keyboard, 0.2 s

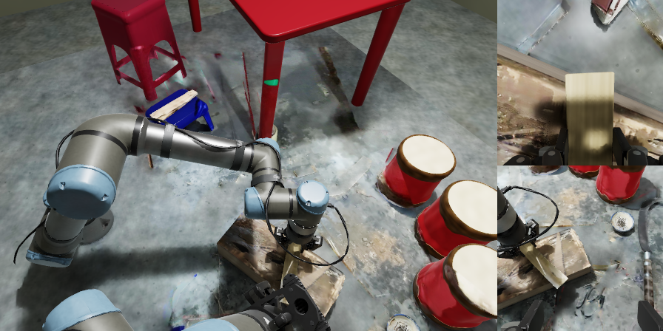R 82 601 94, 43 86 26, 50 1 -86, 88. L 141 907 350, 0 100 0, 97 0 -23, 44. Camera 1034, 0 81 59, 100 0 0

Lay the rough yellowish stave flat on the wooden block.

L> a18 r2 w12 q10 x41
